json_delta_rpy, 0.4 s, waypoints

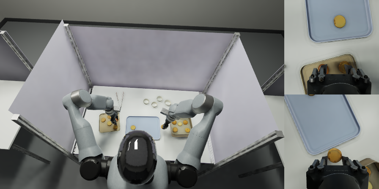R 426 -181 84, 2 15 -99, 93 -38 -4, 40. L 457 229 55, -3 -15 -99, -100 8 2, 50. Camera -142 -19 1387, 56 3 -83, 6 -100 1

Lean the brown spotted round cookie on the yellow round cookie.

{"right": {"position": {"x": 4.8, "y": 80.8, "z": -11.1}, "rotation": {"roll": 4.1, "pitch": -2.0, "yaw": 9.0}, "grip": 0.36}, "left": {"position": {"x": 17.6, "y": 71.7, "z": -1.5}, "rotation": {"roll": -3.3, "pitch": -0.5, "yaw": -2.4}, "grip": 0.50}}
